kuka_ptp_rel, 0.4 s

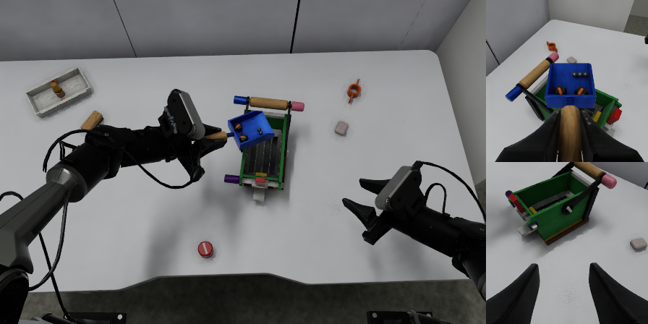R joints -17 67 -18 -99 -47 53, 247 -210 152, 58 63 -52, 73 -68 0, 46. L joints -16 93 -55 -79 37 109, 343 54 200, 34 -78 -52, -92 -40 0, 18. Camera 9 2 853, 40 0 -92, -1 -100 -1

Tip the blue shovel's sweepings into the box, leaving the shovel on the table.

R: GRIP(46.5)
L: PTP_REL {A1 0.07, A2 0.18, A3 0.12, A4 -0.37, A5 0.24, A6 0.68}
L: GRIP(0.0)
